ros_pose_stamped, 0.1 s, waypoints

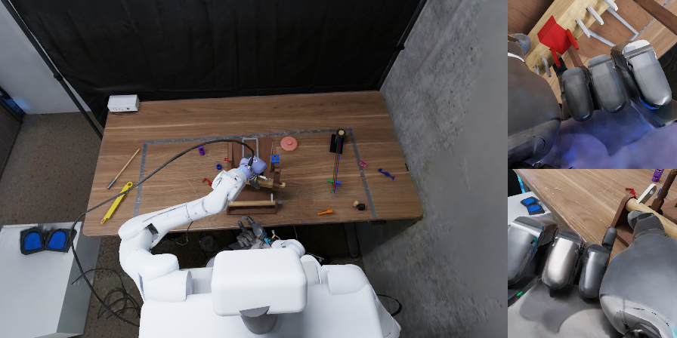R 328 42 76, 75 65 11, 28 -47 83, 22, tips -59 -150 235, -56 -178 235, -27 -148 136, -6 -149 133, 15 -156 127. L 455 -33 172, -2 3 -100, 97 -23 -3, 26, tips -53 155 228, -53 190 229, -23 156 128, -4 159 124, 14 165 116. Camera -113 17 1304, 48 -2 -87, -4 -100 0
right_pose: {position: {x: 0.3283, y: 0.0419, z: 0.0757}, orientation: {x: 0.437, y: 0.502, z: 0.739, w: 0.106}}
right_gripper: {position: 0.0219}
right_thumb: {thumb_x: -0.0591, thumb_y: -0.1502, thumb_z: 0.2351}
right_index: {index_x: -0.0560, index_y: -0.1781, index_z: 0.2347}
right_middle: {middle_x: -0.0271, middle_y: -0.1483, middle_z: 0.1365}
right_ring: {ring_x: -0.0058, ring_y: -0.1494, ring_z: 0.1334}
right_little: {little_x: 0.0151, little_y: -0.1558, little_z: 0.1274}
left_pose: {position: {x: 0.4553, y: -0.0333, z: 0.1724}, orientation: {x: -0.784, y: -0.621, z: 0.000, w: 0.016}}
left_gripper: {position: 0.0258}
left_thumb: {thumb_x: -0.0534, thumb_y: 0.1547, thumb_z: 0.2281}
left_index: {index_x: -0.0534, index_y: 0.1904, index_z: 0.2290}
left_middle: {middle_x: -0.0229, middle_y: 0.1563, middle_z: 0.1282}
left_ring: {ring_x: -0.0045, ring_y: 0.1587, ring_z: 0.1236}
left_little: {little_x: 0.0136, little_y: 0.1651, little_z: 0.1162}

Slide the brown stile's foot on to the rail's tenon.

right_pose: {position: {x: 0.3283, y: 0.0419, z: 0.0757}, orientation: {x: 0.434, y: 0.502, z: 0.741, w: 0.102}}
right_gripper: {position: 0.0231}
right_thumb: {thumb_x: -0.0588, thumb_y: -0.1508, thumb_z: 0.2349}
right_index: {index_x: -0.0560, index_y: -0.1780, index_z: 0.2347}
left_pose: {position: {x: 0.4606, y: -0.0320, z: 0.1615}, orientation: {x: -0.782, y: -0.623, z: 0.000, w: 0.018}}
left_gripper: {position: 0.0000}
left_thumb: {thumb_x: -0.0534, thumb_y: 0.1545, thumb_z: 0.2282}
